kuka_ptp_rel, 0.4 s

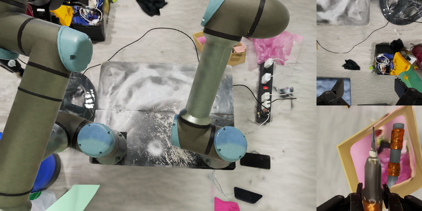R joints 74 -40 88 -138 -90 -108, 700 -283 -108, 0 0 -100, -100 -5 0, 36. L joints 72 -128 111 -104 -81 -15, 372 293 437, 51 0 -86, -1 100 0, 88. Camera -114 -3 981, 30 3 -95, 3 -100 -2

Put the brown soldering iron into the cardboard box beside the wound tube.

R: PTP_REL {A1 0.01, A2 1.33, A3 -0.12, A4 -1.20, A5 0.01, A6 0.01}
R: GRIP(0.4)
